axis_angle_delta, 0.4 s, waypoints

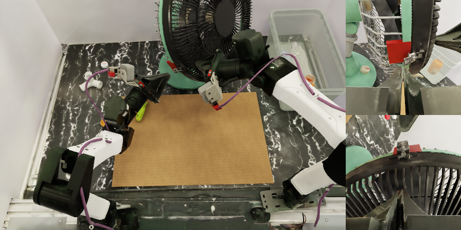R 363 -43 300, 36 82 -45, 24 38 89, 0. L 363 62 267, 68 -68 27, -72 -56 40, 0. Camera -171 63 942, 50 -1 -86, -11 -99 -5

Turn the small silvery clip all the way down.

right position: 0.0 -0.1 0.1; rotation: 0.09 -0.03 -1.00 0.1
left position: 0.1 -0.3 -0.3; rotation: 0.58 0.59 -0.56 1.5
